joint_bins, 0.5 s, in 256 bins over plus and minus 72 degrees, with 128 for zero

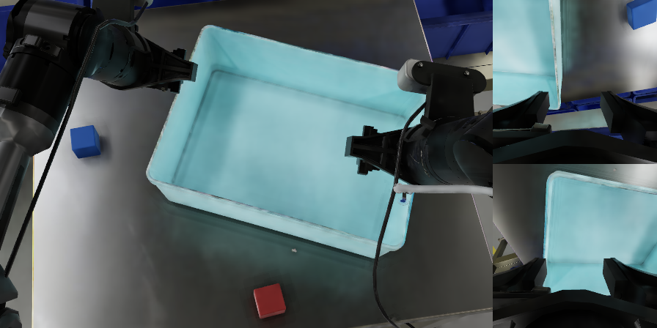R joints 29 78 -71 -8 67 46, 290 -173 166, 35 6 -94, 23 96 14, 65. L joints -23 113 -110 -2 65 -2, 459 101 152, 39 -21 -90, 36 93 -6, 64. Camera 66 29 763, 38 -5 -92, -14 -99 0

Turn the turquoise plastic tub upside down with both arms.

112 134 123 132 129 122 195 123 135 118 128 130 128 194
